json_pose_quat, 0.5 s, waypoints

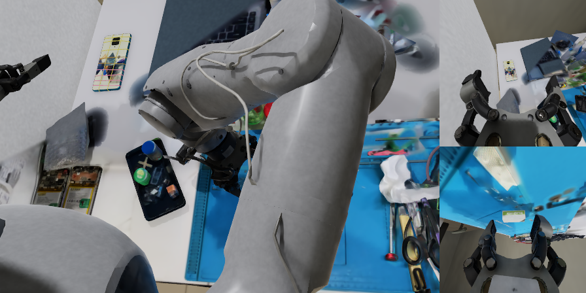R 313 -141 35, -17 -32 -93, 88 -47 0, 77. L 459 260 273, 93 -17 -34, -17 -99 3, 121. Camera 16 -337 820, 40 30 -86, 13 -95 -27
{"right": {"position": [0.313, -0.141, 0.035], "rotation": [0.094, 0.842, 0.506, -0.160], "gripper": 0.077}, "left": {"position": [0.459, 0.260, 0.273], "rotation": [0.059, 0.816, -0.061, 0.571], "gripper": 0.121}}

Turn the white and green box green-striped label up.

{"right": {"position": [0.312, -0.143, 0.019], "rotation": [0.110, 0.837, 0.504, -0.184], "gripper": 0.070}}
